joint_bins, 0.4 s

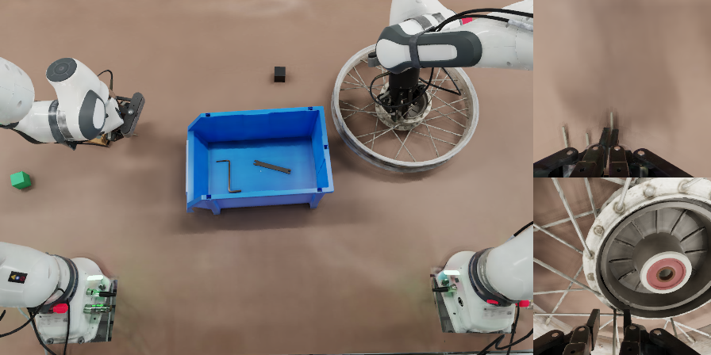R joints 11 19 8 -117 -3 112 4, 441 -373 100, -40 -15 -90, 33 -94 1, 26. L joints -12 15 -2 -147 -14 169 106, 448 434 14, 5 -2 -100, -96 27 -5, 2. Camera -81 4 1065, 33 1 -94, -1 -100 -1

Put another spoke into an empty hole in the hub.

128 129 128 134 128 123 128 77 126 127 125 127 125 128 126 0
